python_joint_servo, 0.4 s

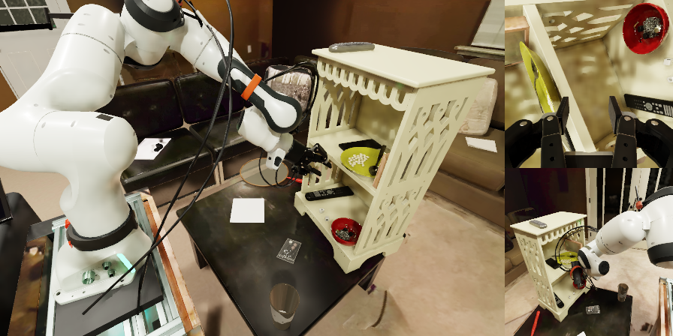R joints 55 56 -55 -111 -134 173 -65, 663 -24 400, 71 -43 -55, -37 44 -82, 48. Camera 101 -499 915, 40 70 -59, 86 -51 -2
arm.servo_j([0.968, 0.971, -0.955, -1.934, -2.341, 3.020, -1.130])
arm.gripper.move(0.048)

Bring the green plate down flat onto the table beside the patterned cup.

arm.servo_j([0.922, 0.811, -0.919, -2.010, -2.647, 2.895, -1.220])
arm.gripper.move(0.049)
